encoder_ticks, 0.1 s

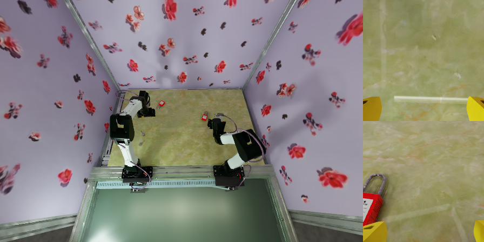R joints 20 90 23 34 27 16, 361 -263 65, 85 -19 -49, -22 -98 1, 70. L joints -7 112 86 -53 0 -10, 404 264 80, 17 -1 -99, 7 -100 2, 69. Camera -153 10 973, 49 0 -87, -2 -100 0
2273,3071,2308,2435,2351,2227,70,1969,3322,3022,1439,2044,1936,69

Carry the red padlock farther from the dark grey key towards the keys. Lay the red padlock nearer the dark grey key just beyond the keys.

2377,3078,2376,2279,2474,2361,70,1952,3381,3097,1460,2048,2035,70
